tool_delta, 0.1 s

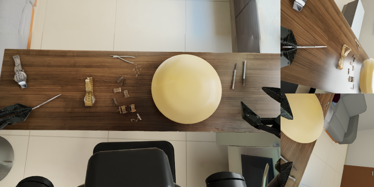R 360 697 149, -49 49 72, 84 7 53, 88. L -396 828 109, 71 59 38, 47 1 -88, 3. Camera 840, 2 98 20, 100 -2 0

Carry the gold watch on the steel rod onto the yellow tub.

R530470541516508495489 L501501499499499500497
